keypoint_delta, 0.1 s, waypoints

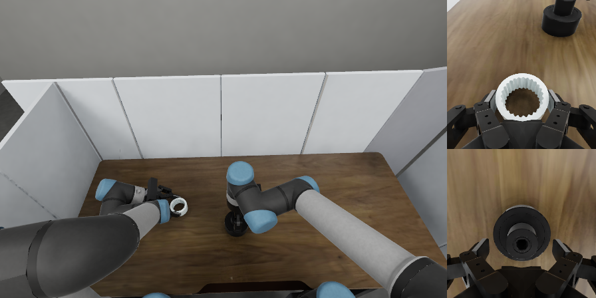R 39 835 389, -1 100 1, 1 1 -100, 85. L -198 877 456, 76 64 11, 14 1 -99, 64. Camera 912, -1 75 66, 100 1 0

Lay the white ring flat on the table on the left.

R500507499501500503500499494 L500505500494499538506501459
